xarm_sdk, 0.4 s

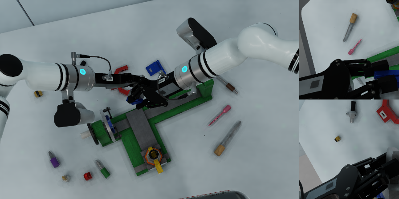R 348 16 211, 1 75 -66, -50 -56 -65, 22. L 401 4 193, -2 -75 -66, 24 64 -73, 22. Camera 112 49 1063, 26 -7 -96, -26 -97 0
right.set_servo_cartesian([348.1, 16.3, 210.6, -135.1, 21.8, -21.5])
right.set_gripper_position(300)
left.set_servo_cartesian([400.9, 4.1, 192.8, -132.1, 9.7, 170.1])
left.set_gripper_position(300)

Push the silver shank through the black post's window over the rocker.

right.set_servo_cartesian([347.4, 16.9, 210.9, -135.0, 21.8, -21.5])
right.set_gripper_position(0)
left.set_servo_cartesian([400.8, 3.4, 192.8, -132.1, 9.7, 170.1])
left.set_gripper_position(513)
